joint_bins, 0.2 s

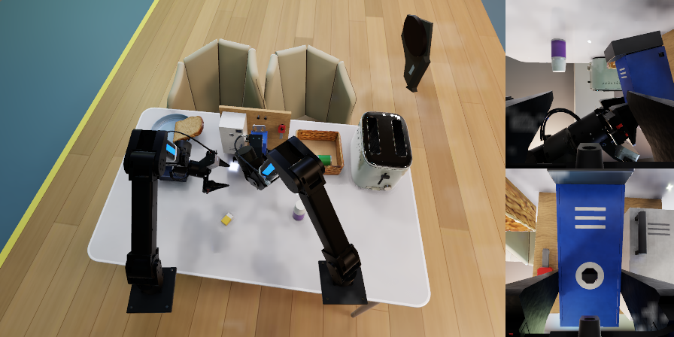R joints 38 130 65 31 37 23, 478 -55 171, 87 -13 -48, 13 99 -3, 62. L joints -4 141 76 -16 67 81, 386 70 151, -4 -91 -41, 100 -4 1, 83. Camera -191 -28 1101, 54 0 -84, -4 -100 -3

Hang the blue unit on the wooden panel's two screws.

127 131 133 127 127 126 64 128 128 128 128 128 128 254
